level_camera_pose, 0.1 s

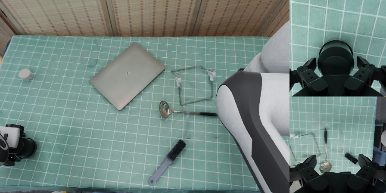R 242 564 201, 0 100 1, -4 1 -100, 85. L -503 829 130, 0 100 0, 4 0 -100, 85. Camera 873, -2 92 38, 100 2 0
R561641300500600501496501400085 L374707283500600500504500400085

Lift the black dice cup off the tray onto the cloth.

L374709283501600500504500400085
